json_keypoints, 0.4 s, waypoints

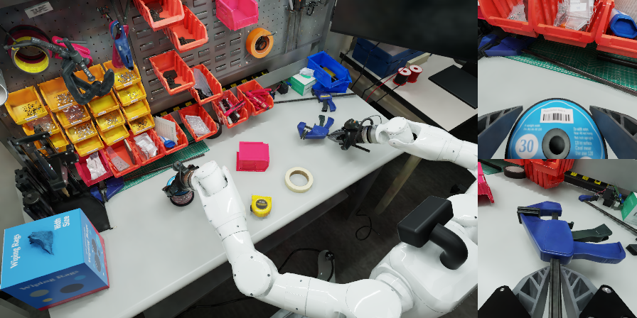R 555 -330 65, 77 25 -59, 41 -90 14, 12. L 743 338 79, 70 18 -69, 25 -97 0, 81. Camera 41 565 1125, 49 -37 -79, -59 -80 1
{"right": {"points": [462.9, -359.8, 136.5, 548.3, -315.3, 63.2, 561.2, -344.0, 67.7]}, "left": {"points": [659.1, 316.2, 162.0, 755.8, 289.1, 79.2, 730.2, 387.0, 79.1]}}

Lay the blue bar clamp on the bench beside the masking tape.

{"right": {"points": [451.0, -357.3, 91.4, 538.5, -319.4, 17.9, 546.5, -337.5, 20.8]}, "left": {"points": [608.9, 302.9, 169.6, 695.5, 273.3, 77.0, 670.3, 371.3, 77.4]}}
